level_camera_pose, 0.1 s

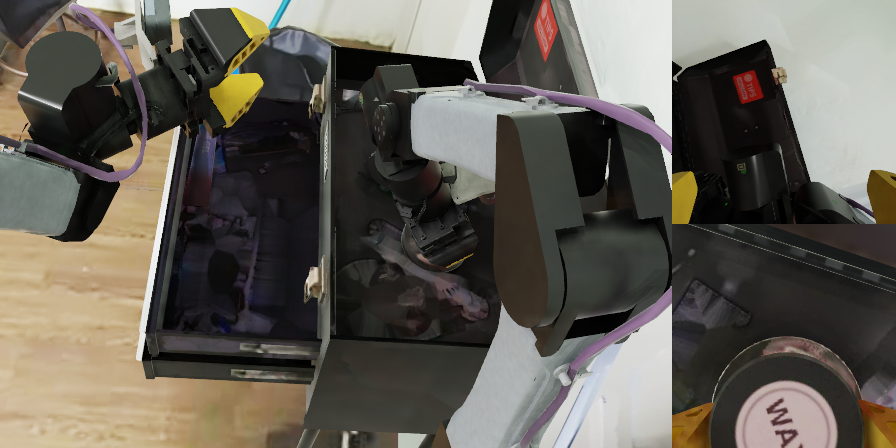R 224 658 466, 47 86 18, 35 1 -94, 59. L -17 461 508, 82 -13 56, 2 -97 -26, 83. Camera 700, 11 82 57, 99 -14 0
R556665366547586518535501406059 L496615377582487556502403474083

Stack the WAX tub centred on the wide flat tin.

R556665367547587518535501406090 L496615377582487556502403474084
